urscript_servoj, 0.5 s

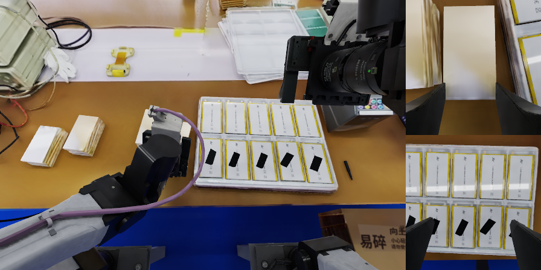R joints 7 70 75 -53 7 8, 304 -206 245, 68 -4 -73, -6 -100 0, 87. L joints -43 70 22 9 -25 -17, 264 73 57, 81 -17 -56, -22 -98 -3, 56. Camera 54 -1 551, 46 -1 -89, -2 -100 0
servoj([0.1301, 1.2147, 1.3087, -0.9267, 0.1268, 0.1411]) # right
rq_move(1) # right
servoj([-0.7439, 1.2225, 0.3910, 0.1604, -0.4404, -0.2922]) # left
rq_move(90) # left

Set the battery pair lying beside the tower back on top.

rq_move(0) # right
servoj([-0.6706, 1.0569, 0.6087, -0.1978, -0.4084, -0.2705]) # left
rq_move(123) # left
